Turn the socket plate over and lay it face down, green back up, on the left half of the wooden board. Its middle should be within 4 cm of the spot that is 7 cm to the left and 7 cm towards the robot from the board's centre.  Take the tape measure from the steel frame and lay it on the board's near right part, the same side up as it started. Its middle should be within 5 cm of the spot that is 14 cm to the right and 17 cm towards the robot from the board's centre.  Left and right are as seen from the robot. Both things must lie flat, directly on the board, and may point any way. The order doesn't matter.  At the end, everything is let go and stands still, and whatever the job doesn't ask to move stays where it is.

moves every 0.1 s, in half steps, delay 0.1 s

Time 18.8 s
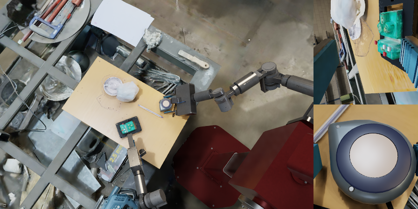C577 R517830321429570497495499600074e631779350 L475816279476539589510592463052e533797162

R538460503
R540454503
R540454503
R528466502
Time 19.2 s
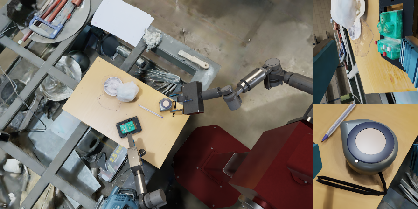C577 R525821322429570497495499600074e635778354 L475816279476539589510592463052e533797162

R518476500
R510488500
hold
hold
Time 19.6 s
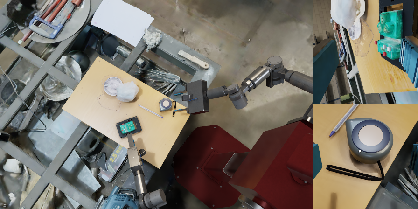C577 R529817321429570497495500600074e637778356 L475816279476539589510592463052e533797162

hold
hold
hold
hold
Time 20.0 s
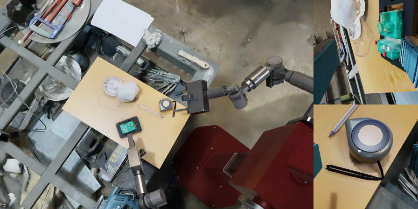C577 R529817321429570497495500600074e637778356 L475816279476539589510592463052e533797162

hold
hold
hold
hold
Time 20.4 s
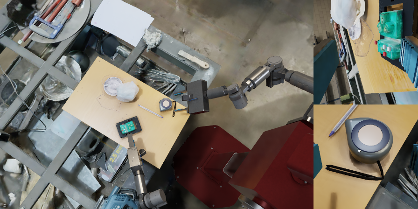C577 R529817322429570497495500600074e637778356 L475816279476539589510592463052e533797162

hold
hold
hold
hold
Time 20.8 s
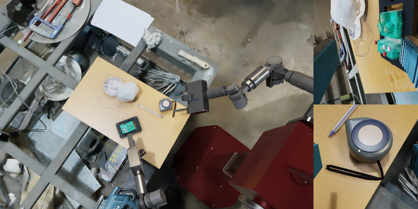C577 R529817322429570497495500600074e637778356 L475816279476539589510592463052e533797162

done
